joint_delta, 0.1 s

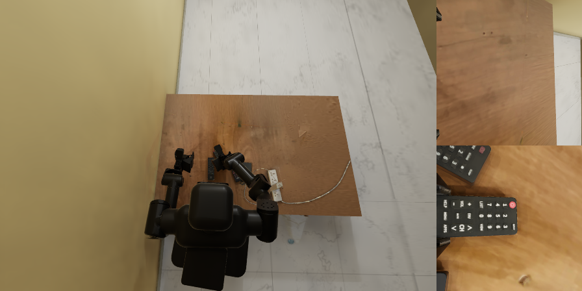R joints -25 -10 54 -63 -47 50 -19, 419 -33 19, 30 16 -94, 47 -88 0, 45. L joints 16 9 -3 -100 5 31 -4, 459 226 125, 81 -10 -58, -13 -99 0, 105. Camera 66 -30 1509, 30 1 -95, 2 -100 -1

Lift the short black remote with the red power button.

R507496493484489507482481
